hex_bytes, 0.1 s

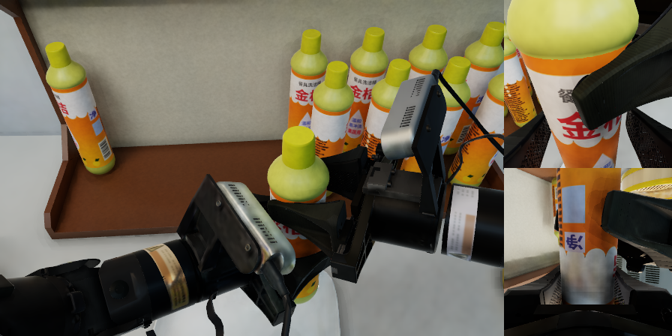R 34 297 252, -88 22 42, -44 -2 -90, 46. L 45 353 247, 84 23 49, 50 0 -87, 68. Camera 550, -1 72 69, 100 1 0

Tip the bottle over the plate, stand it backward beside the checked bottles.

8108038098058027EDFD7802803805800800800373
